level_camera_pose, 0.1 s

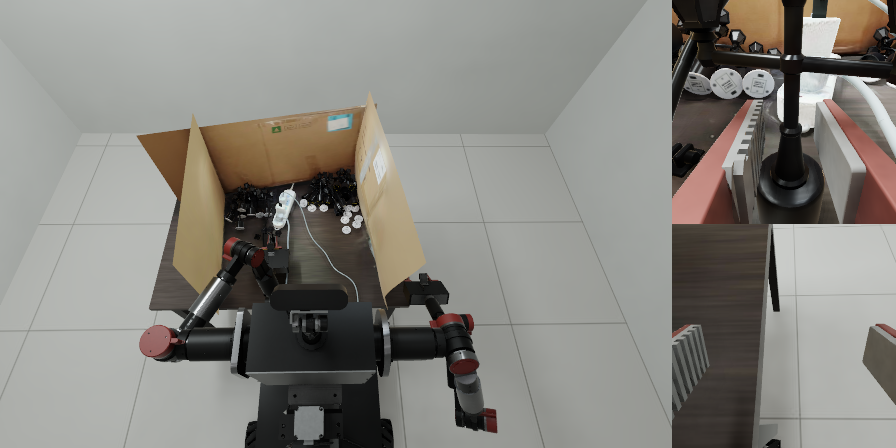R 341 1253 480, -5 63 77, 100 3 3, 70. L -238 1269 651, -6 14 99, 100 0 6, 22. Camera 1324, 2 87 49, 100 -2 0
R585813370495563577600503503070 L441817413494514599600500506022

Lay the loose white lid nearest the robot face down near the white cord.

L441816405494514599600500506022
